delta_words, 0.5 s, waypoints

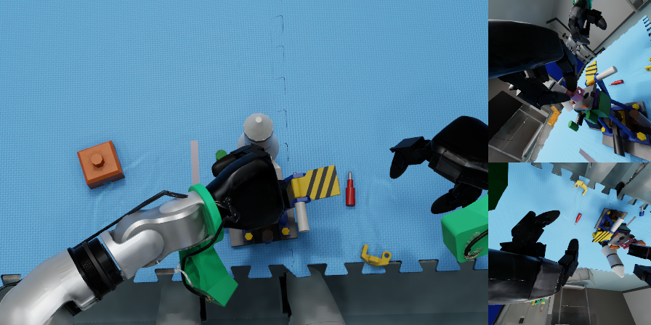R 222 852 224, -33 93 -18, -77 -16 61, 55, tips -5 49 136, -7 113 134, -43 38 56. L 8 873 235, -3 78 63, -100 -4 0, 8, tips 12 -80 129, 11 -91 130, -37 -38 67. Camera 1040, 0 96 29, 100 0 0

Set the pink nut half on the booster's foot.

R right 0 tipaway 0 open 6t500502500i500500500m500500500 L right 4 away 2 tipaway 2 ccw 1 tipright 1 close 8i500500500m500500500
